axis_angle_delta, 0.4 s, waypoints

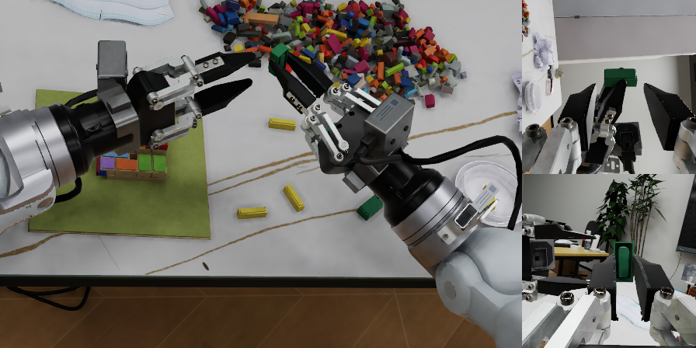R 590 -296 188, 71 66 24, 64 -75 17, 16. L 584 -256 180, 33 -93 18, -7 16 98, 42. Camera -15 -13 854, 55 -28 -78, -16 -96 23

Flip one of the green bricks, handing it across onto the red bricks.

right position: -0.1 0.0 0.0; rotation: -0.51 -0.21 0.83 0.3; gripper: 0.0
left position: 0.8 -2.3 0.6; rotation: -0.33 0.22 -0.92 0.5; gripper: 4.3
